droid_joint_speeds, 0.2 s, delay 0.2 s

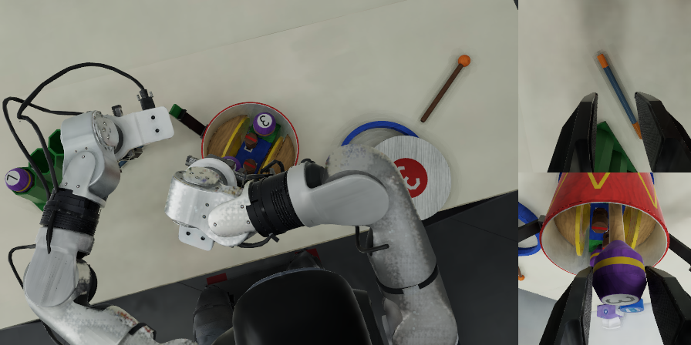R joints -137 -16 100 -4 25 39 77, 263 31 185, 36 -25 -90, 54 84 -2, 36. L joints -81 58 -67 19 -11 27 -69, 362 167 94, 19 -17 -97, -98 -5 -18, 27. Camera 86 30 932, 21 -5 -98, -24 -97 0

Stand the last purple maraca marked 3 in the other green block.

[-0.07, 0.02, 0.07, 0.02, 0.12, -0.04, -0.10, 1.00, 0.04, -0.19, 0.03, 0.36, -0.08, 0.17, 0.03, 0.66]
